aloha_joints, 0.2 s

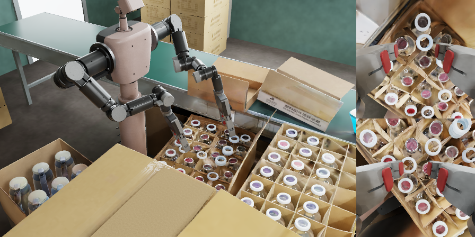R joints -53 107 -153 65 -156 76 4, 371 14 66, 18 30 -94, 85 -52 -1, 72. L joints -126 -113 129 -58 9 99 -90, 510 293 71, 19 20 -96, 72 -70 0, 106. Camera 1226 -1293 1319, -47 68 -56, 83 56 0
[-2.204, -1.969, 2.249, -1.012, 0.154, 1.724, -1.566, 1.00, -0.930, 1.862, -2.669, 1.142, -2.723, 1.329, 0.078, 0.68]

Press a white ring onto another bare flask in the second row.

[-2.286, -1.928, 2.332, -0.842, 0.046, 1.558, -1.490, 1.00, -0.933, 1.952, -2.682, 1.042, -2.756, 1.307, 0.080, 0.68]
